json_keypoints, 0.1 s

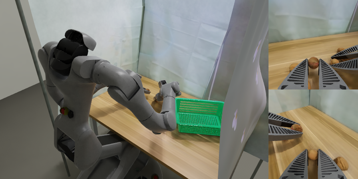R 586 -18 21, 39 57 -72, 83 -56 0, 33. L 579 70 59, 79 -18 -58, -23 -97 -1, 35. Camera -465 -681 951, 63 53 -56, 64 -77 0
{"right": {"points": [539.4, -86.6, 108.4, 563.7, -3.1, 21.5, 607.5, -32.9, 21.4]}, "left": {"points": [483.7, 92.0, 128.7, 572.7, 43.6, 58.8, 585.2, 97.0, 59.2]}}

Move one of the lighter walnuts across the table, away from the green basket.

{"right": {"points": [539.0, -86.5, 108.2, 568.4, -6.5, 21.3, 602.1, -29.4, 21.1]}, "left": {"points": [483.8, 91.9, 128.9, 574.3, 50.2, 59.0, 583.6, 90.0, 59.2]}}
